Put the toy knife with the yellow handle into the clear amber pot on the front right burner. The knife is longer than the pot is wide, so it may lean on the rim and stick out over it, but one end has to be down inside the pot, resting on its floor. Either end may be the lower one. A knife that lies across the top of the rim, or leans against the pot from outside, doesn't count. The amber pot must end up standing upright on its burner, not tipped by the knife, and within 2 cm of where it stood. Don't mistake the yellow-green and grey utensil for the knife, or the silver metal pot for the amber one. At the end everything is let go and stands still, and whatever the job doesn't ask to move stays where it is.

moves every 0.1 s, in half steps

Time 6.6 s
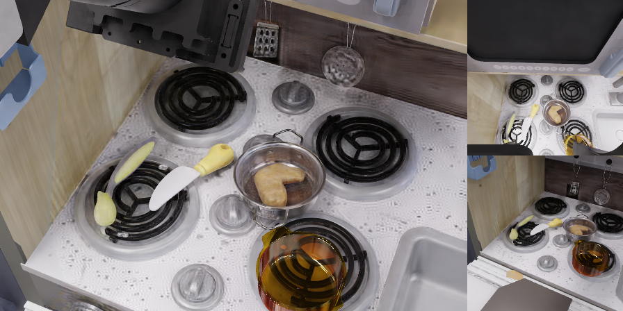C552 R492588346529567568593498462074

R499522508500504500500
R501542518500506502500
R502570526500510502490
R498600530496514506490
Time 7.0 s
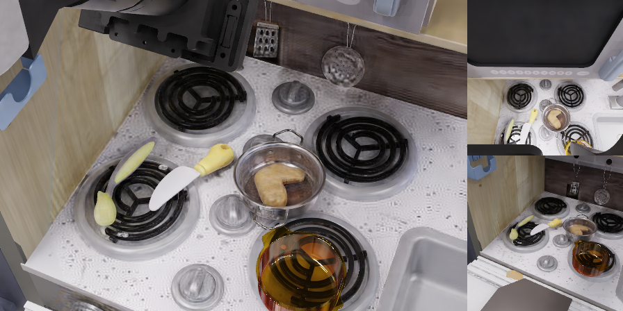C552 R493590349532564570592498460063

R495612534494516505500
R499614538496518506496
R501614540498518506492
R503612538498518506500
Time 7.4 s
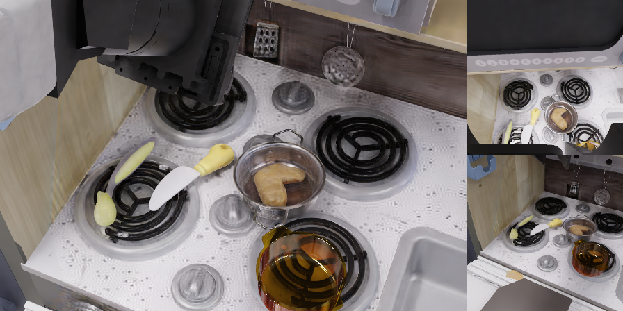C552 R492604354535566567589499455056

R501610540498518506496
R499612540498518504492
R499612536500518504500
R497614534500518504496
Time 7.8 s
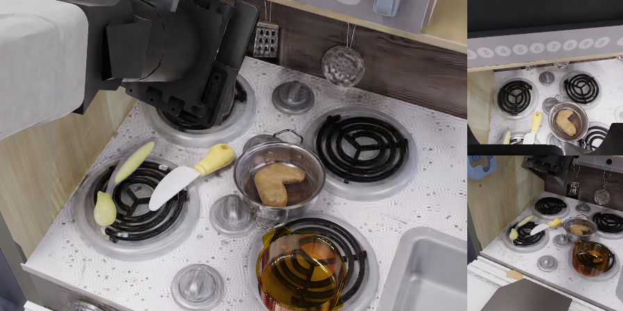C552 R492618360538566565586500449049

R499614532498520504492
R497610532498520504500
R496606528498518504494
R495598518498516504490
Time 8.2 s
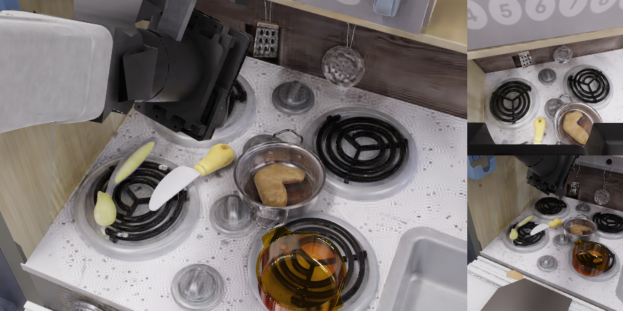C552 R492630367542566562582502443035

R495588512498514504500
R496580506498512504500
R494574502496512504500
R493564493494508503500
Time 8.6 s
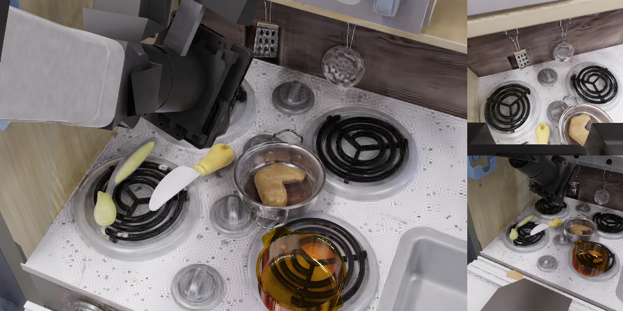C552 R493637370545565562579503439036

R491562491492508503500
R491558489492506503500
R489560489492506503500
R489560489492506503500
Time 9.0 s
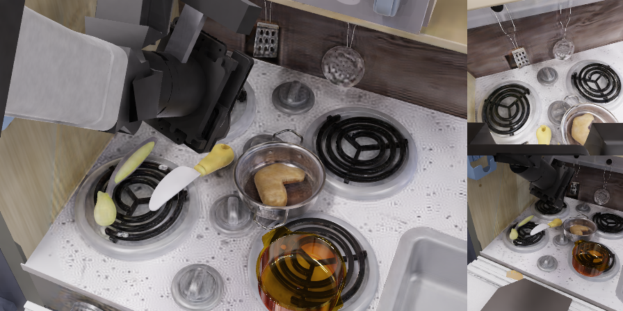C552 R493640371546564561578504437036

R489560489492506503500
R489560489490506503500
R489554485490504503500
R489546485490504503500
